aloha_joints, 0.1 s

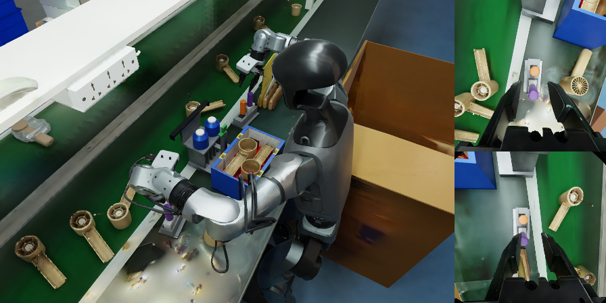R joints -67 -82 43 20 21 5 84, 308 -256 144, 17 35 -92, 98 -12 13, 32. L joints -86 92 -70 8 -35 21 -80, 277 237 132, 8 -42 -91, -98 -21 1, 43. Camera -78 568 801, 33 -59 -74, -87 -48 0
[-1.498, 1.608, -1.213, 0.134, -0.618, 0.362, -1.390, 0.53, -1.171, -1.433, 0.748, 0.347, 0.371, 0.088, 1.471, 0.39]

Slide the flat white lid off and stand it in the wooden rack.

[-1.498, 1.608, -1.213, 0.134, -0.618, 0.362, -1.390, 0.53, -1.200, -1.523, 0.739, 0.237, 0.284, 0.132, 1.387, 0.39]
